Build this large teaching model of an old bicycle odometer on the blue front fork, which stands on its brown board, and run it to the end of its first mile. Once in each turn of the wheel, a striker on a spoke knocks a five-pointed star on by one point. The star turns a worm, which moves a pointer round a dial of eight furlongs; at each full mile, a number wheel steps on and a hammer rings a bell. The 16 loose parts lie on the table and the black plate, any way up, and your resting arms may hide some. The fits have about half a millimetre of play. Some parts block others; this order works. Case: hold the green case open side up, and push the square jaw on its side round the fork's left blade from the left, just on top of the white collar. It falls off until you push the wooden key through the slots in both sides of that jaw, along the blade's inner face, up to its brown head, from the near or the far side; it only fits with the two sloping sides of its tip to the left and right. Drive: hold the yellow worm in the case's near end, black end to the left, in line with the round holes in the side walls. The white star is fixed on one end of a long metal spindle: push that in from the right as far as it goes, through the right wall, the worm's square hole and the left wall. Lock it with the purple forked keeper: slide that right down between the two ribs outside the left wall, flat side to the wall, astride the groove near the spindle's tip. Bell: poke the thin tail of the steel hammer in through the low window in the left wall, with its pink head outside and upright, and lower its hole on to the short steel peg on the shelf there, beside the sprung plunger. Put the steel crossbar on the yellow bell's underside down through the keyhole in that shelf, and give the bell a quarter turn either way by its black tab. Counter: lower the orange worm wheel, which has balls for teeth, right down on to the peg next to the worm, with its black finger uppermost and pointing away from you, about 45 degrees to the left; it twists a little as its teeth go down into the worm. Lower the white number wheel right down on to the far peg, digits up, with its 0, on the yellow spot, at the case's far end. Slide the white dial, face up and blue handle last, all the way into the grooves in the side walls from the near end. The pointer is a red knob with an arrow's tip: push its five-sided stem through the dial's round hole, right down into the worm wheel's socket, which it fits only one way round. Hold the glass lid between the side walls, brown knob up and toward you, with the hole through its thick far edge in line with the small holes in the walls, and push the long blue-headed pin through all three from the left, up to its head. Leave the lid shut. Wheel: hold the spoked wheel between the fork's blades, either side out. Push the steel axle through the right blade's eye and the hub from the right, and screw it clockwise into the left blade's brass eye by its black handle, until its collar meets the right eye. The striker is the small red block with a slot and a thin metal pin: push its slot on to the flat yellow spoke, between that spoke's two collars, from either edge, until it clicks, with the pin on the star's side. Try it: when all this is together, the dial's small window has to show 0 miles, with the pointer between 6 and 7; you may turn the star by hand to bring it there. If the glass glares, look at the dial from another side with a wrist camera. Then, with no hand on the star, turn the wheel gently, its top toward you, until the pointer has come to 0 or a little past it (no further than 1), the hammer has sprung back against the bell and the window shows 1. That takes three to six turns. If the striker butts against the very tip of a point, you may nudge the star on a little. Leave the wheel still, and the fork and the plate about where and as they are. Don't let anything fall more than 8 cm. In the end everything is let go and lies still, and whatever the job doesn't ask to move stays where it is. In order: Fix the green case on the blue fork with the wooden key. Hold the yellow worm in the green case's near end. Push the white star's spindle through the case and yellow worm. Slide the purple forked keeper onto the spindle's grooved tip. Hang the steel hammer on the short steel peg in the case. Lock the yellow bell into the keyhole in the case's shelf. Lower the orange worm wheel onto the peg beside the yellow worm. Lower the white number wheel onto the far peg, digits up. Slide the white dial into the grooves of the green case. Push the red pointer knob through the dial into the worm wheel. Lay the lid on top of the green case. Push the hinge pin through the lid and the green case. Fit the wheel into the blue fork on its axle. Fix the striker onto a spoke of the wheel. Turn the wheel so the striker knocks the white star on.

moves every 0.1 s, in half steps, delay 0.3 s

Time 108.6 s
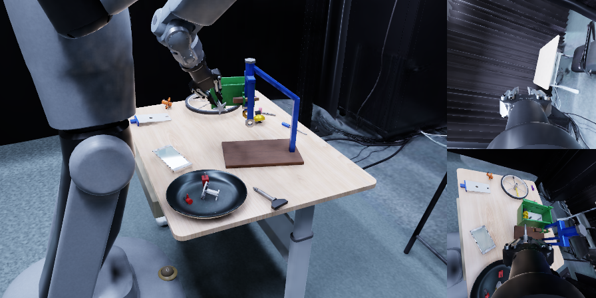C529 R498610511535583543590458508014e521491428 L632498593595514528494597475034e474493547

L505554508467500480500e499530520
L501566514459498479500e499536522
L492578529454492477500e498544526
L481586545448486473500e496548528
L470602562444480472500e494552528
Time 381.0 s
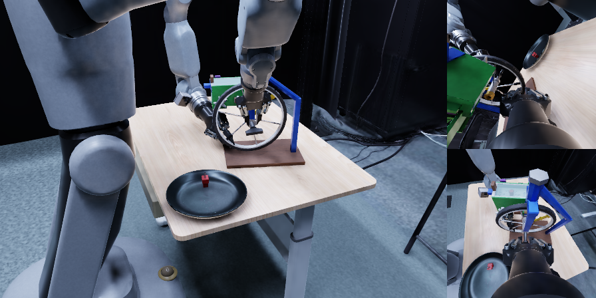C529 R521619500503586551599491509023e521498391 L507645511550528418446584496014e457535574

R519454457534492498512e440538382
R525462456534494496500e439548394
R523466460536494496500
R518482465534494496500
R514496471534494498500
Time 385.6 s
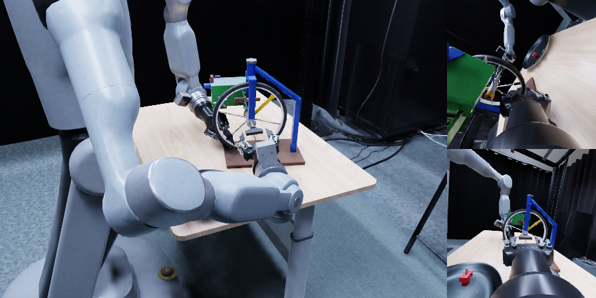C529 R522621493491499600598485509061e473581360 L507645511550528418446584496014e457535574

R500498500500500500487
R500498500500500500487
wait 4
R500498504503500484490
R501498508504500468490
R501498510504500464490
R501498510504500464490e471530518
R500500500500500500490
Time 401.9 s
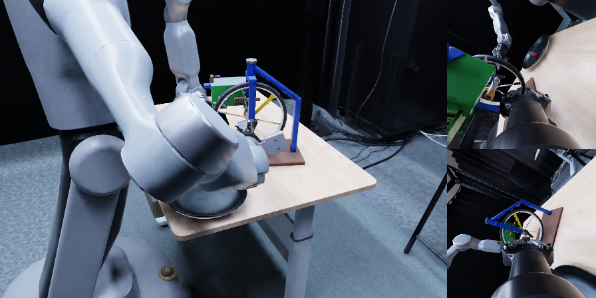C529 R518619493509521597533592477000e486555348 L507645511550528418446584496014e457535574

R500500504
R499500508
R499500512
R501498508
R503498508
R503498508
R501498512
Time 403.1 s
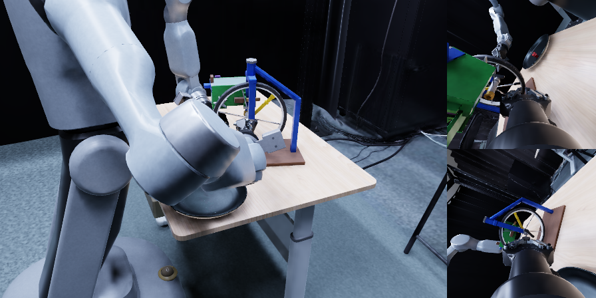C529 R517619497509521597532592477000e486557350 L507645511550528418446584496014e457535574

R510492505
R512492501
R514492501
R514494501
R516494501
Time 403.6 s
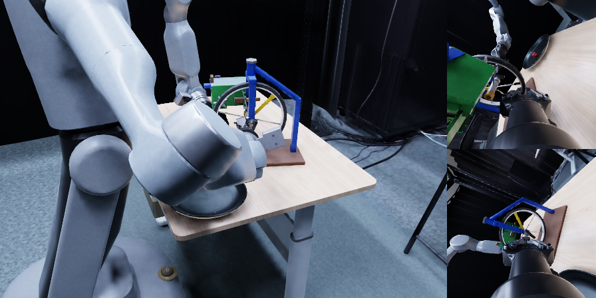C529 R517619498509521597533592477000e487558351 L507645511550528418446584496014e457535574

R516496501
R516496501
R516498501
R516498501
R516500501
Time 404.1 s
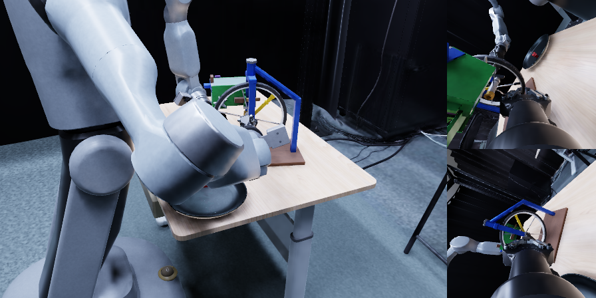C529 R520618499509521597533592477000e488558351 L507645511550528418446584496014e457535574

R514502501
R514502501
R514504501
R514504501
R512506501
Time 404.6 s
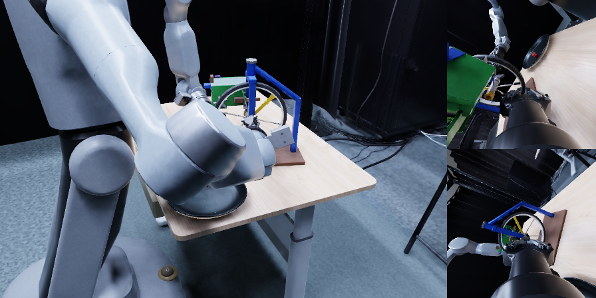C529 R522618499509521597533592477000e488559352 L507645511550528418446584496014e457535574

R510508501
R510508501
R508508499
R506510500
R502512500e494514504
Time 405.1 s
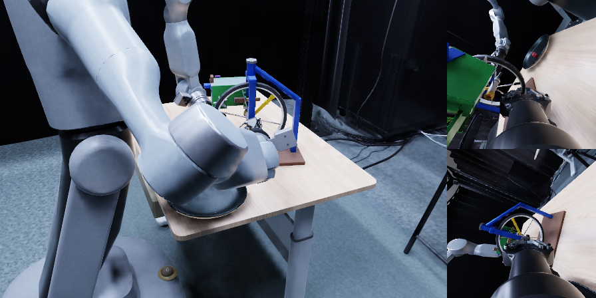C529 R524620500509521597532592477000e489560353 L507645511550528418446584496014e457535574

R500512500e492514503
R500512498
R500512498
R498512498
R496512498
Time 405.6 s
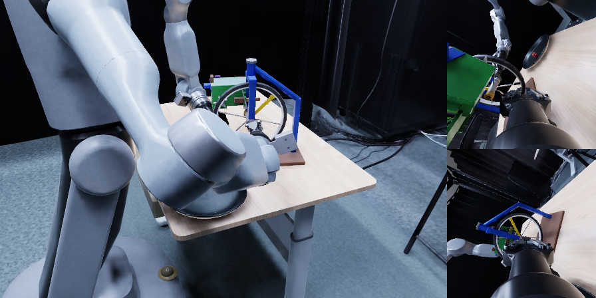C529 R525622500509521597533592477000e488562354 L507645511550528418446584496014e457535574

R492510499
R492510501
R488510501
R488508499
R490504499
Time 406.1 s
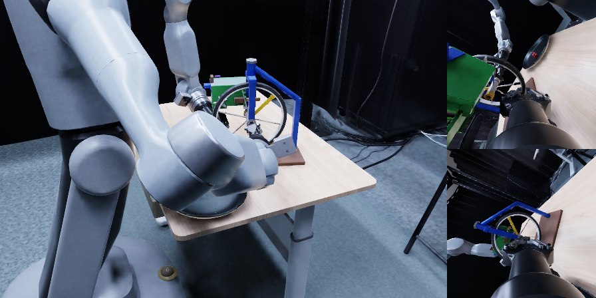C529 R524625500510521597533592477000e488563354 L506645511550528418446584496014e457535574

R490500499
R490500499
R490500499
R490500499
R490498499
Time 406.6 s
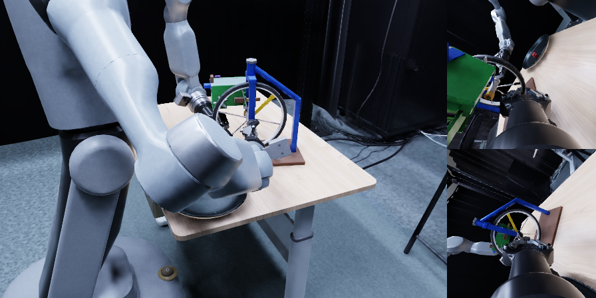C529 R521626500509521597533592477000e487564354 L506645511550528418446584496014e457535574

R490496499
R490494499
R492494499
R494494498
R494492498
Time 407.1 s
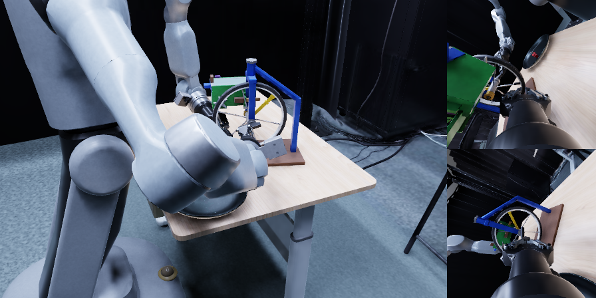C529 R518625500509521597533592477000e486563354 L507645511550528418446584496014e457535574

R494492498
R496490498
R498488498
R500486500
R502484502
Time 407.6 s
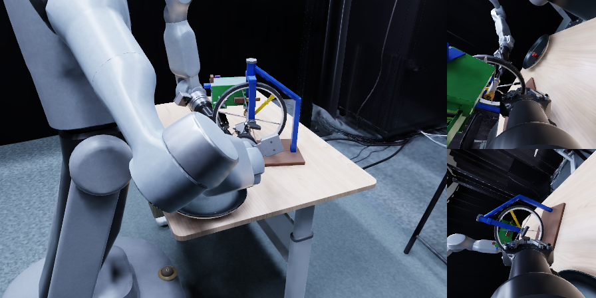C529 R516624500509521597533592477000e486562353 L507645511550528418446584496014e457535574

R502482504
R504478504
R506476506
R510474505
R513472507
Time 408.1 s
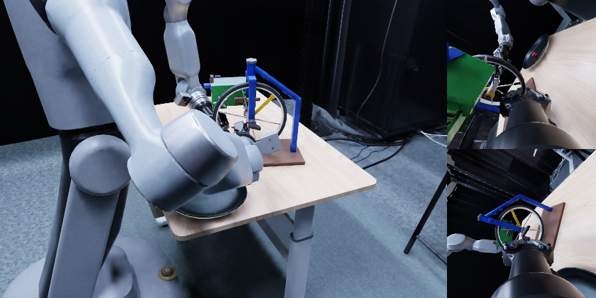C529 R516623499509522597532592476000e486561352 L506645511550528418446584496014e457535574

R515468509
R519466509506500498500
R500500500500500500500
hold
R502496502
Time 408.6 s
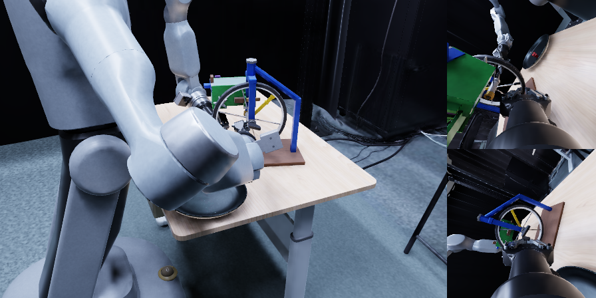C529 R516623499508524597531592475000e486560351 L506645511550528418446584496014e457535574

R502496502
R502496502
R502494504
R504492504504500498500
R504490506506500498500
R507488508508500497500
R506486506506500498500
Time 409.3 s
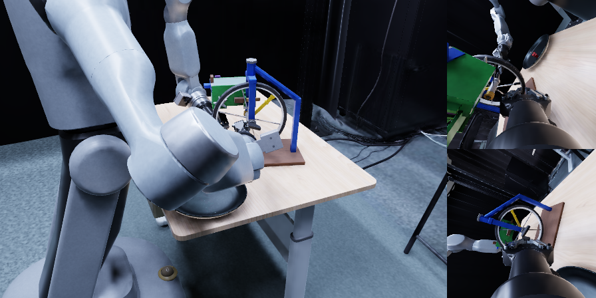C529 R516623499509524597531591475000e486560351 L506645511550528418446584496014e457535574

R506482506
R506480506
R506478506
R508476505
R508474505
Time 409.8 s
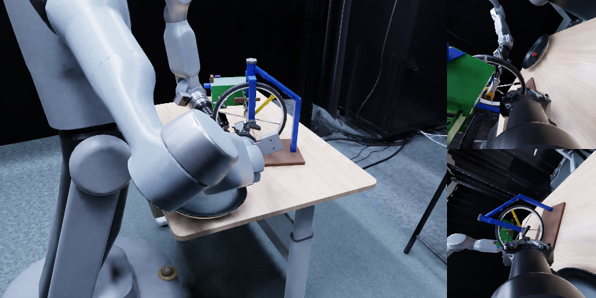C529 R516623499508522597532592476000e486561352 L506645511550528418446584496014e457535574

R510472505
R513470507
R513468509
R515468509
R500500500500500500500
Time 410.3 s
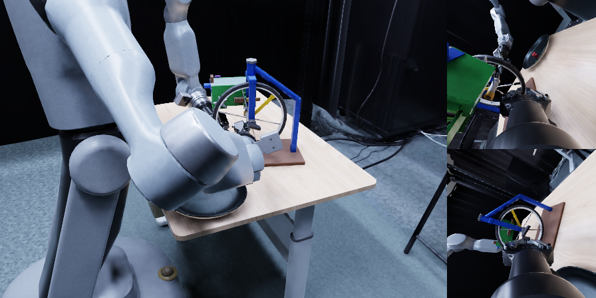C529 R516623499508523597532592476000e486560351 L506645511550528418446584496014e457535574

hold
R502496502
R502496502
R507500491504500498500
R515504479508502495500
R513508461506496494540
R506514445501488492540
R501518458503480486532
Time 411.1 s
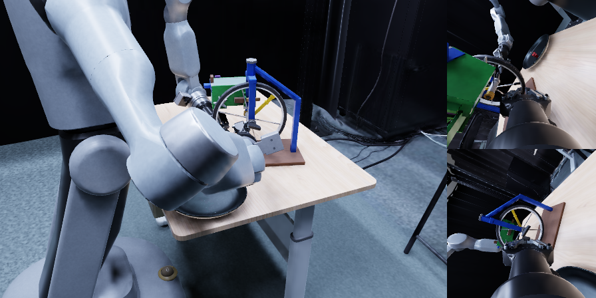C529 R516622498508521597532592478000e486560351 L506645511550528418446584496014e457535574

R497516478505474482512
R497516486505472480500
R499516486505472480500
R499518486505472482500e514522527
R497516486507472480500e516524529
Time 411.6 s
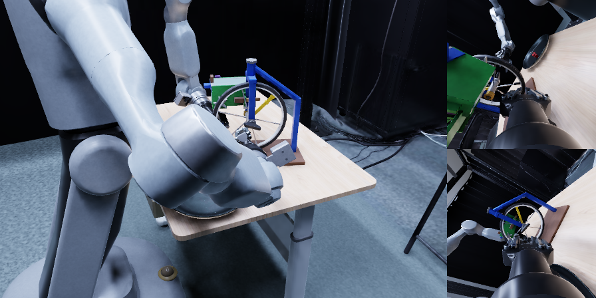C529 R514623491493514599547588491040e487560352 L506645511550528418446584496014e457535574

R501514488507474480500
R501514488505472480500
R499514488507472480500
R499514488507472480500
R497514488505472480500
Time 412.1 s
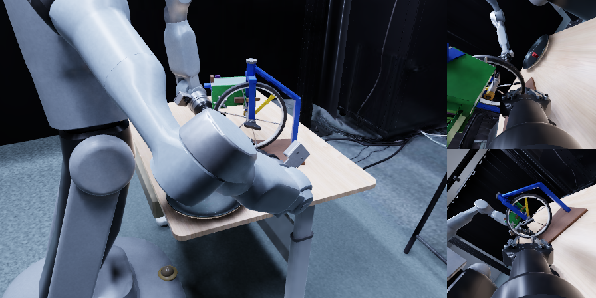C529 R511626488467511594562577513040e492564359 L506645511550528418446584496014e457535574

R499512490507474480500
R499512488507472480500
R497514488505472480500
R499510490507472480500
R495512488507472480500
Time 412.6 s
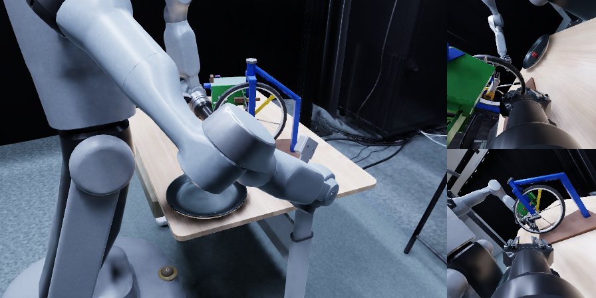C529 R508628485445513582569562537040e499567370 L506645511550528418446584496014e457535574

R497512490505472480500
R497510488505472480500
R497510490507472480500
R495514484505470480500e579404577
R495516482503468478500e566410582
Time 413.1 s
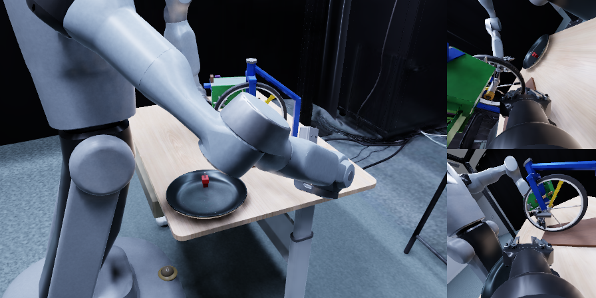C529 R505631483427520566566546559040e507565381 L506645511550528418446584496014e457535574

R497518478502468476500
R497514480505470478500
R495512482505470480500
R495510486505470480500
R495510488507470480500
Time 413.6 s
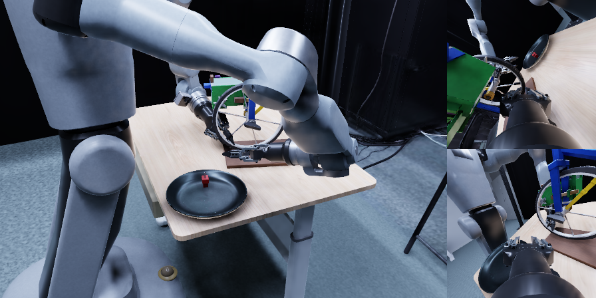C529 R502633481416530546554529579040e522547399 L506645511550528418446584496014e457535574

R493508488507472480500
R491508491507472480500e505484510
R491506491509470479500e503486508
R490502497509470481500
R490502495509470481500
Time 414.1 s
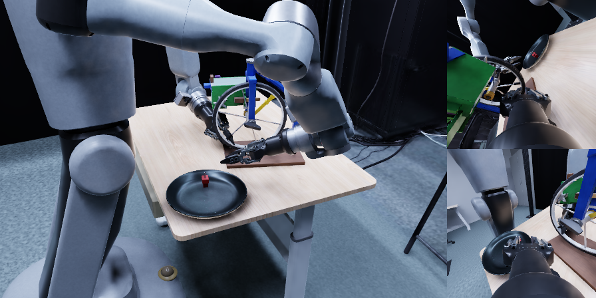C529 R499636477414545523533516593040e525539409 L506645511550528418446584496014e457535574

R490506495509472479500
R494504494503484490500
R492500497503486492500e500496498
R495506490505482486500e502494494
R492502497505482490500
